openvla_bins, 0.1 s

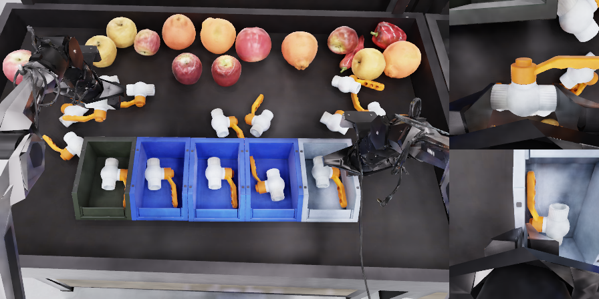R 279 47 855, 0 35 94, -100 -1 0, 3. L -287 -108 906, 5 31 95, -100 -4 7, 70. Camera 845, 1 -48 -88

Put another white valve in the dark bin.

128 128 128 128 128 128 0 128 128 128 128 128 128 160
